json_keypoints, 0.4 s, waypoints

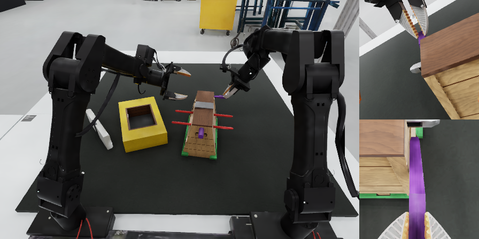R 441 -164 144, 4 51 -86, 99 -12 -2, 11. L 443 -3 180, 0 -97 -26, -87 12 -48, 90. Camera -208 -4 563, 76 3 -65, 4 -100 0
{"right": {"points": [435.7, -225.3, 247.5, 425.7, -162.5, 144.6, 456.4, -166.2, 144.0]}, "left": {"points": [442.9, 112.9, 210.5, 395.7, 3.7, 153.5, 491.2, -9.7, 205.6]}}

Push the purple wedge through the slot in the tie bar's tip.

{"right": {"points": [432.3, -223.1, 250.2, 430.5, -160.0, 147.7, 450.3, -162.5, 147.7]}, "left": {"points": [442.9, 112.9, 210.5, 395.4, 3.8, 153.3, 491.5, -9.8, 205.8]}}
